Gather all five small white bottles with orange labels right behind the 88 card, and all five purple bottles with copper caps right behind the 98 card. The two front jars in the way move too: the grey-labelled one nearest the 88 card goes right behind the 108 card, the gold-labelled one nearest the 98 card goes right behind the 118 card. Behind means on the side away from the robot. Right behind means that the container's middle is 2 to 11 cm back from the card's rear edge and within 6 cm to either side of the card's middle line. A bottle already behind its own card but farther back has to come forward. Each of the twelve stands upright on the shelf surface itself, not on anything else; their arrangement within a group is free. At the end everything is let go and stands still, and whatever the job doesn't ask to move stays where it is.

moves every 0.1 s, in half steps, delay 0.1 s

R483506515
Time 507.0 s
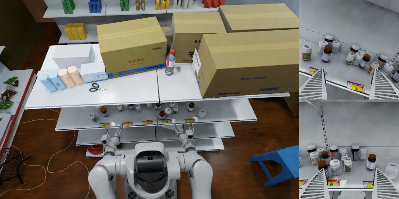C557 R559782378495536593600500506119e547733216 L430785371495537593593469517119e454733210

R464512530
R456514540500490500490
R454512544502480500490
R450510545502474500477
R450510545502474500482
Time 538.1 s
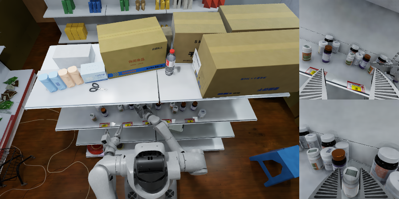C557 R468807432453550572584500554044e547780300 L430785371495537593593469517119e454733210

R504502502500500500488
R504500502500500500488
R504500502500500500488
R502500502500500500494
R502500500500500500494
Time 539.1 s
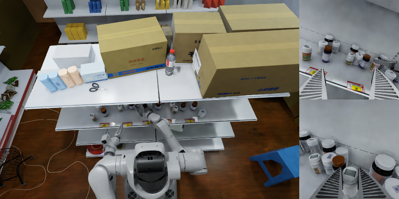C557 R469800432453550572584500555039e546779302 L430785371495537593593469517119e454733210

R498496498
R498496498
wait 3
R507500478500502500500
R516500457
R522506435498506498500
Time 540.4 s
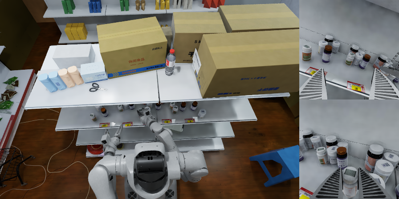C557 R477798415459550576588500548039e549780283 L430785371495537593593469517119e454733210

R556510455498510500500
R568510470500512498500
R571510486500514498500
R570510498500514500500
R570508510500514500500
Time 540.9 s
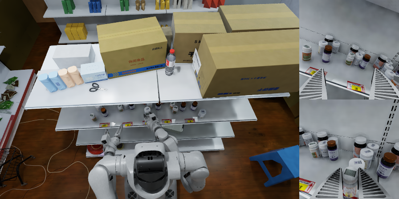C557 R493800408467550580593500538039e553778269 L430785371495537593593469517119e454733210

R565508516500512500500
R561508523500512500500
R557506527500512502500
R557508529498512502500
R557508529498512502500
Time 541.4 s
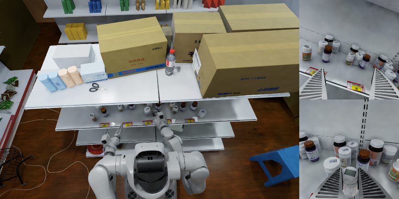C557 R510801414478550584597499526039e554778268 L430785371495537593593469517119e454733210

R556508531500510500500
R554506531500510500500
R529502520
R525500517500504502500
R533504520500504500500
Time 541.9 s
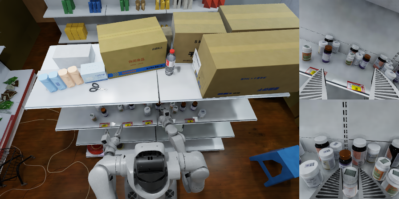C557 R523803420485550585598500518039e553778271 L430785371495537593593469517119e454733210

R533504520500504500500
R515502513
R511504511
R513508511500502500500
R515506511
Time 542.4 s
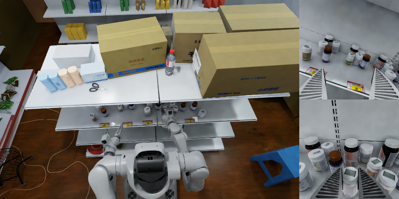C557 R530804424487551585599500515039e553779273 L430785371495537593593469517119e454733210

R513504511e514502505
R510504509e514502503
R510502507
R504504504
R500508502
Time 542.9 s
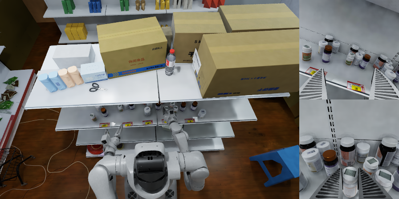C557 R533805426488551585599500514039e555779274 L430785371495537593593469517119e454733210

R498510502
R498510500
R498508498500500500516
R498506498500500500516
R498504498500500500512
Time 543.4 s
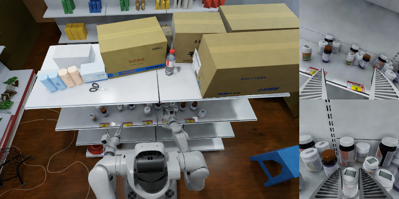C557 R533806426488550586599500514047e555779274 L430785371495537593593469517119e454733210

R498504496
R498504496
R498504498
hold
hold
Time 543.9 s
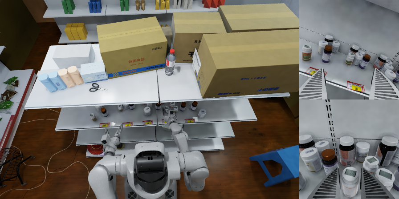C557 R533807426488550586599500513053e555779274 L430785371495537593593469517119e454733210

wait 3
R501484490
R503466480
R502462494500498500500
R499464512
R477462523500494500500
R459462526502492500500
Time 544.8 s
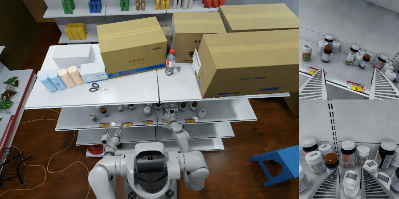C557 R532800425487551585599500515053e554779276 L430785371495537593593469517119e454733210

R467476516
R473482511500496500505
R470486506498496500505
R468484508
R474486507502498502500
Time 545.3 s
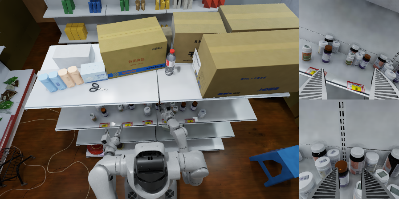C557 R523796428483551584598500520057e552780283 L430785371495537593593469517119e454733210

R488492505e509502513
R492494508e511502515
R491496512500498498500
R487496511
R490498507
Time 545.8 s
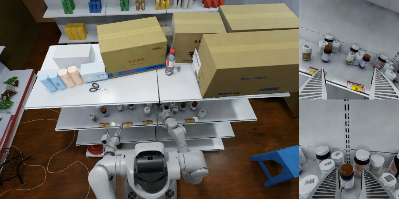C557 R519795429481550584598500521057e552780286 L430785371495537593593469517119e454733210

R490498505
R492498508
R494500508
R498498506e512500509
R500496506e512500507
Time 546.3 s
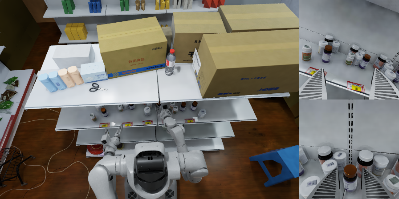C557 R517795430481551584598500522057e552781287 L430785371495537593593469517119e454733210

R504494506
R502496504
R502496502
R502496502
R500496502
R500496502
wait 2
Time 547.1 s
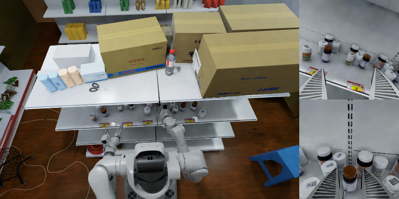C557 R517795431481551584598500522057e553781289 L430785371495537593593469517119e454733210

hold
R497512514
R495526526
R492532530
R495528528
R495522522
R497518518e513500511
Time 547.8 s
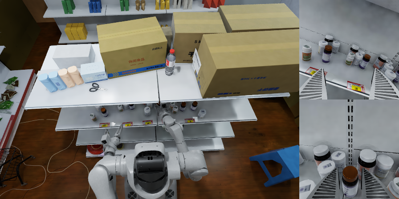C557 R516801436481551584598500522057e554781291 L430785371495537593593469517119e454733210

R497512512e516500507
R502506508
R500502502500498500494
R500502500500498500494
R500500500500500500488
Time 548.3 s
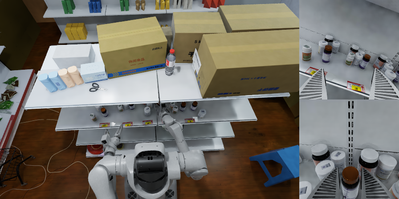C557 R515803438481551584597500522053e555781293 L430785371495537593593469517119e454733210

R502500502500500500488
R502500500500500500488
R502500500500500500488
R500502500500500500494
R500502500500500500494
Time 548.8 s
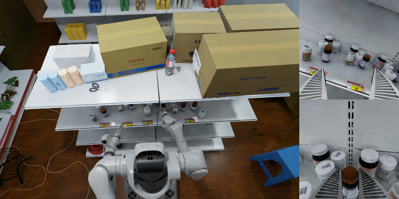C557 R515803438481551584597500522040e555781293 L430785371495537593593469517119e454733210

R500470500500500500494
R500442500500500500504
R498452502
R498480502
hold
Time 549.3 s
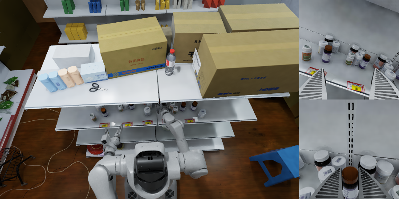C557 R515796438480551584597500523040e554780296 L430785371495537593593469517119e454733210

hold
hold
R503500478
R506500454
R510510434500504500500
R512512429498506500500
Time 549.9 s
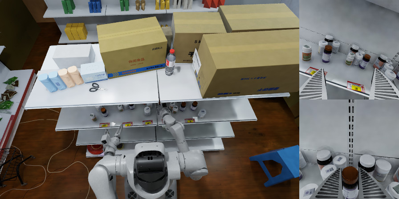C557 R516794433481550585598500522040e554780291 L430785371495537593593469517119e454733210

R514512427498506500500
R518510427498506498500
R528512433498506500500
R537510440500506500500e534484428
R553510451500508500500e537484438
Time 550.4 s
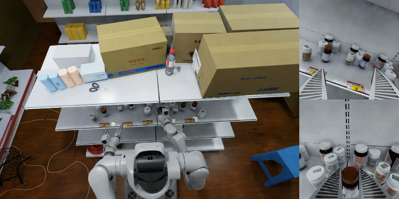C557 R521795417486550585599500516040e556779273 L430785371495537593593469517119e454733210

R560510459498508500500
R566508473498508500500
R561508481498508500500
R561508489500508500500
R562508495500508500500
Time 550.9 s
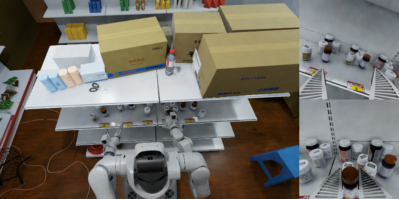C557 R538796411493550586600500508040e562776263 L430785371495537593593469517119e454733210

R562508501498508500500
R562508503498508502500
R562508507498508502500
R562508509500508500500
R561508511500508500500e514500507
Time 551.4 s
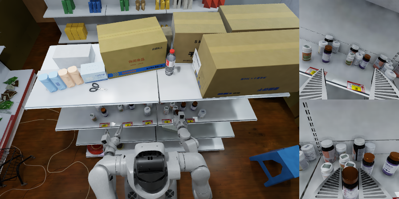C557 R555796413500550587600500500040e564775262 L430785371495537593593469517119e454733210

R561508513500508502500
R561506517498508500500
R561502521500506500500
R559504525500506500500
R559506527500506500500
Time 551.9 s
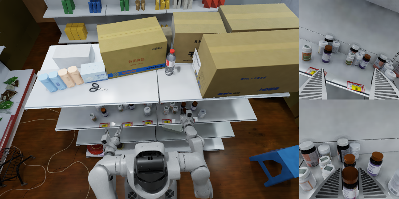C557 R572798417507551586600500493040e567776266 L430785371495537593593469517119e454733210

R531502520
R523502521500502500500
R525504525500502502500
R529502528
R517502519500502500500
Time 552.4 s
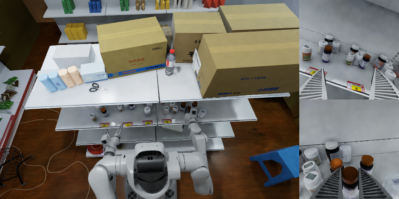C557 R582798422509550586599500489040e569777272 L430785371495537593593469517119e454733210

R511506517
R507510516
R507508516
R503504514
R503504512
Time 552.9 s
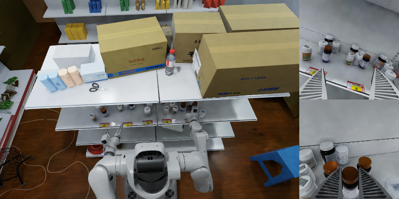C557 R585800426510551586599500488040e570778276 L430785371495537593593469517119e454733210

R500506508
R498510504
R498512502
R498512500
R498508498500500500514
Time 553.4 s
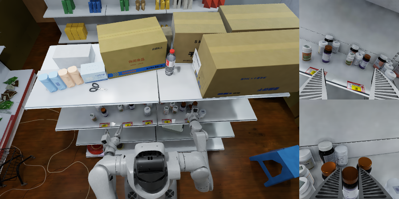C557 R585801428510550586599500488040e570778276 L430785371495537593593469517119e454733210

R496506498500500500512
R496506498500500500508
R498506498e508498496
R500506498e510498499
R498504498
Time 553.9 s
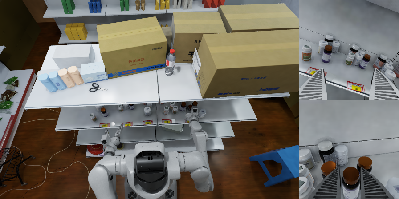C557 R585802428511550586599500488050e570778276 L430785371495537593593469517119e454733210

hold
hold
hold
hold
hold
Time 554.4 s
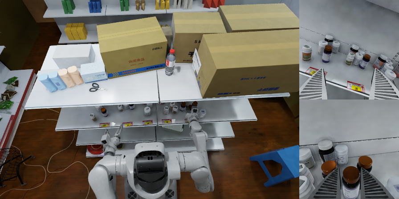C557 R585802427511550586599500488050e571778274 L430785371495537593593469517119e453733210

R501488482 L476500505
R502476464 L449502511
R515478451502506498505 L441500517498498506488e449536511
R523486445504510498505 L441498519495494512488e433532510
R541490450508514498511 L443500519493496516476
R552496457510516499510 L443498519493496516482
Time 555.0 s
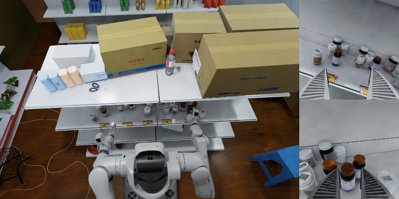C557 R588797418514547587599500484055e569776266 L415786373489540591594475522101e445739213

R562500465510518497514 L439498519493496518473e439534523
R564500471510520497510 L439496521491498518483e431532524
R561502479510518497508 L447500517491500518486
R549504485508514498500 L457498518493500514500
R539504488506510498500 L461500512493500510500
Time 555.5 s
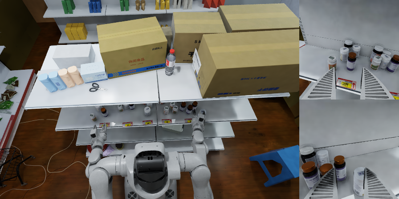C557 R602796412528538588595500469070e564772254 L400786376480544588596492526064e433747218

R525502491502506498500 L479500509
R516506497502504498500 L486500507498500502500
R518506501 L482502505498500504500e474502509
R514506501502504500500 L482504505e472500506
R512502501 L484502505498502504500
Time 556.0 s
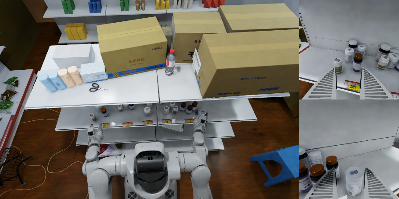C557 R607798411533536587594500465071e563771253 L394786378478546586596497526063e428751222

R512500503 L486500505
R510498503502502498500 L492500506
R510496505 L494502504498500500500
R508500504 L492502502
R508500504500502498500 L490502503498500502500
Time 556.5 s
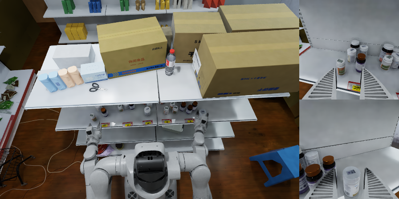C557 R609799410534535587593500463071e562771253 L390786379477546586597499526063e424751223

R506496504 L496502502e482494501
R504496502 Le486492499
hold
hold
hold
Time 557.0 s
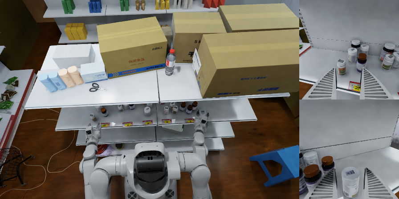C557 R610799411535535587593500463071e562772254 L389786379477547585597500526063e422751224

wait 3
R507514512
R513526525
R510526531
R506522528
R505518524
R503514520
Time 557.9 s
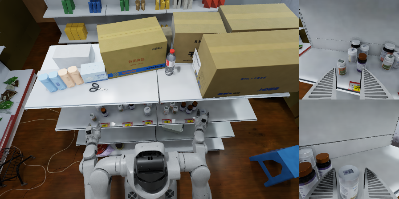C557 R613805415536535587593499462071e563774258 L389786379477547585597500526063e422751224

R499506514
R498502508
R496500506502500500494
R496498504502500500494
R498498502502500502488
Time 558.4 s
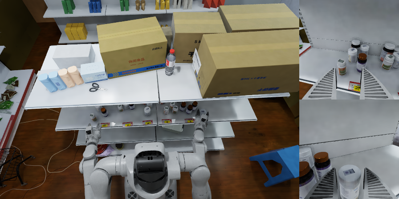C557 R613807418536535587593499462067e563775261 L389786379477547585597500526063e422751224

R500498502500500500488
R500498502500498500488
R500498500500500500488
R500500500500500502488
R500500500500500500494
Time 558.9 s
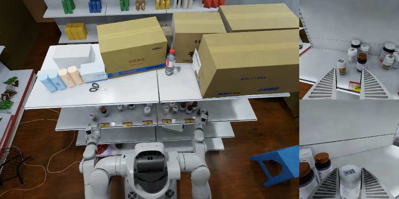C557 R613807418535535587593500462055e563775261 L389786379477547585597500526063e422751224

R500500500500500500494
R500470500500500500494
R500440500500500500504
R500454500
R498484502
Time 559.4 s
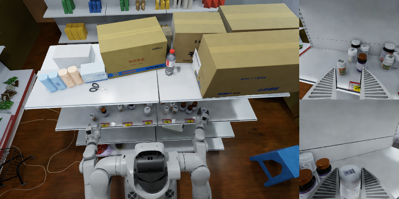C557 R613800418535535587593500462055e563775261 L389786379477547585597500526063e422751224

hold
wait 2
R478500493500498500500
R455502484
R439504477500496500500
R437502475500494500500
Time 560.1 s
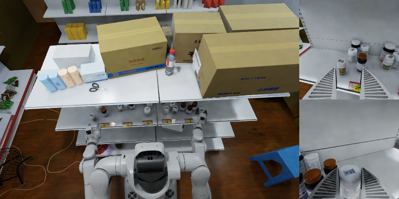C557 R607799417534535587593500464055e562774258 L389786379477547585597500526063e422751224

R435502475500494500500
R433502476500494500500
R433502478500492500500
R433502482500492500500
R433502484500492500500
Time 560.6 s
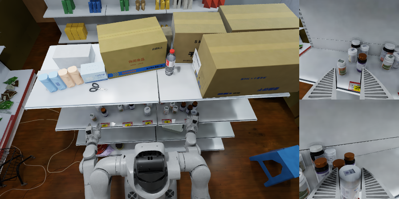C557 R589800412528535590595500470055e559770250 L389786379477547585597500526063e422751224

R433500486500492498500
R433500488500490498500
R430500490500490500500
R430500492500490500500
R430500492500490500500
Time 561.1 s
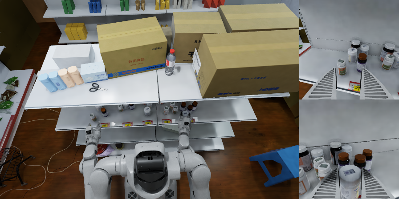C557 R571800409520535591598500478055e558768246 L389786379477547585597500526063e422751224

R432500492500488498500
R432498494502488498500
R430498494502488500500e490496491
R430502494500488500500e488496495
R428504492498488500500
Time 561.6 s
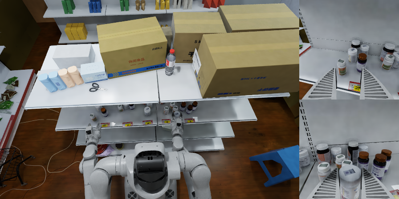C557 R552800408511534593599500489055e558767244 L389786379477547585597500526063e422751224

R428504494500488500500
R430500496500488500500
R430498496500488500500
R430498498500488498500
R430498498502490498500
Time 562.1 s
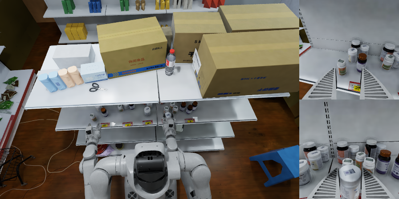C557 R534801406500535594600500500055e558767244 L389786379477547585597500526063e422751224

R430502496502490500500
R430500498500488500500
R432496500500490500500
R430498498500490498500
R430500498502490498500
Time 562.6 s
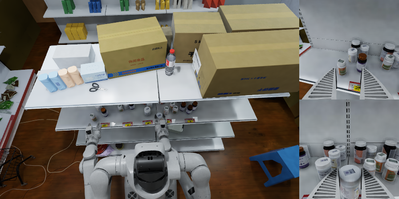C557 R515801405491535593600500509055e556769247 L389786379477547585597500526063e422751224

R430500500502490500500
R430498502500492500500
R432498504500492500500
R431500508502492500500
R429498510502492500500
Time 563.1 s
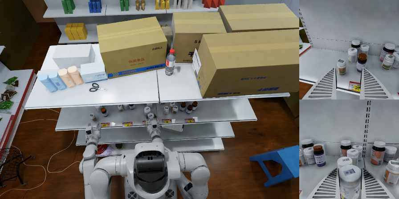C557 R497802405483535592598500518055e552771251 L389786379477547585597500526063e422751224

R429496514502494500500e461508526
R431496518500494500500e456508528
R427498520500492500500
R429498524500494500500
R430498528500494500500
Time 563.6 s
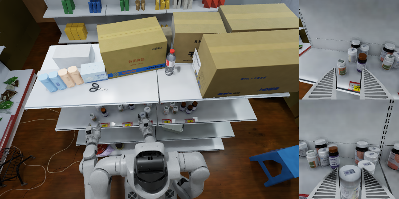C557 R479802408477535591597500524055e544773259 L389786379477547585597500526063e422751224

R432496530502494500500
R434494533
R432494534502496500500
R432492536
R434492537502496500500
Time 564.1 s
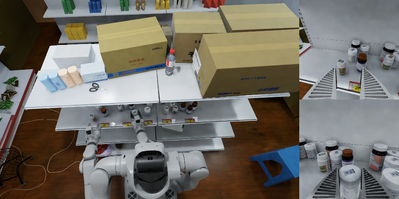C557 R462803415474535590596500528055e535775269 L389786379477547585597500526063e422751224

R459490524
R465490520
R457496520
R457494522502498502500
R473492515e498504530
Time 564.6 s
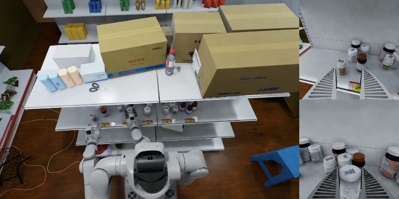C557 R451803421472535589595499530055e528774277 L389786379477547585597500526063e422751224

R477498511e504506528
R481502513
R481502509
R482500507
R486500505
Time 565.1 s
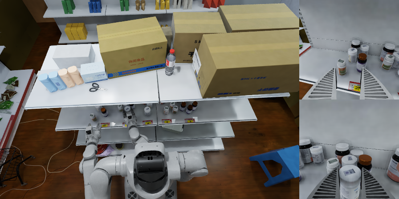C557 R447804423472535589595499530055e527774282 L389786379477547585597500526063e422751224

R490498503e509506519
R492502502e515508519
R500506504
R500508502
R498506500
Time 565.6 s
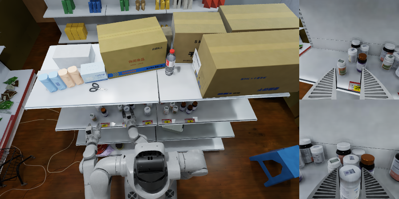C557 R445806424472535589595500530055e528775285 L389786379477547585597500526063e422751224

R496502500500498500515
R496500500500498500515
R496498498500498500511
R498500498
hold
